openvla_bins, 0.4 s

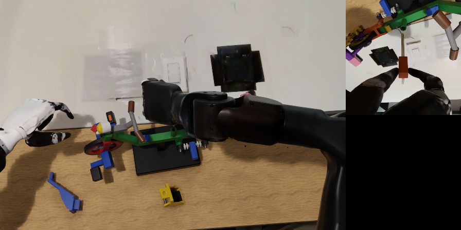R -10 -6 896, 17 -1 99, -96 -21 16, 13, tips 14 92 167, 13 124 187, 6 91 124, -8 97 116, -31 110 118. L -232 25 964, 66 24 71, 15 -97 19, 31, tips -12 95 163, -12 149 170, -3 110 116, 11 112 111, 35 114 109. Camera 1118, 0 -35 -94

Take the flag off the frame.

128 128 128 128 128 128 0 128 128 128 128 128 128 128 128 128 128 128 128 128 128 128 128 128 128 128 128 128 100 128 128 128 128 128 128 128 128 128 128 128 128 128 128 128
